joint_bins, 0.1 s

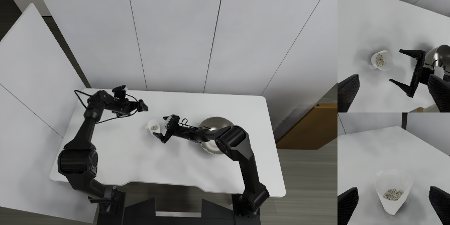R joints 41 124 -62 -33 -38 16, 362 96 104, 43 81 -40, 88 -47 -1, 100. L joints -1 90 -72 -35 60 15, 364 195 253, 30 -48 -82, -10 -87 48, 100. Camera -143 16 1044, 53 3 -85, 2 -100 -3

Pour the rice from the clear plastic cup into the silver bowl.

129 137 121 131 127 125 255 128 128 128 128 128 128 255
